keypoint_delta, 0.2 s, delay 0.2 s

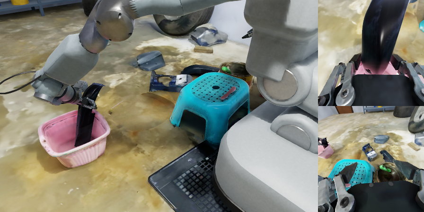R 423 390 1125, -71 57 42, 52 2 85, 101. L -314 620 845, 16 77 62, 95 5 -31, 72. Camera 778, 0 59 81, 100 0 0

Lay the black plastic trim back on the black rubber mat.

L500500500456498515544503486
